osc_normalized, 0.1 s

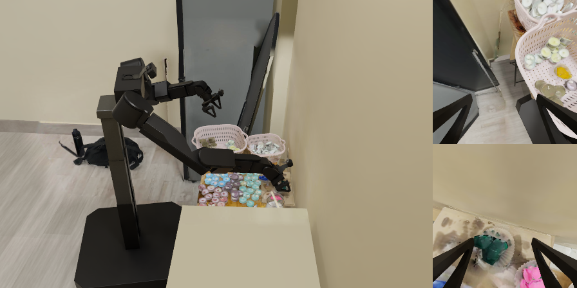R 683 -260 48, 66 1 -75, 3 -100 2, 89. L 438 301 161, 51 -26 -82, -45 -89 0, 99. Camera 133 -1609 1255, 13 82 -56, 99 -16 0

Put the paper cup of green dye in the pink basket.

[0.000, 0.000, 0.000, 0.000, 0.000, 0.000, -0.81, 0.000, 0.000, 0.000, 0.000, 0.000, 0.000, -0.98]
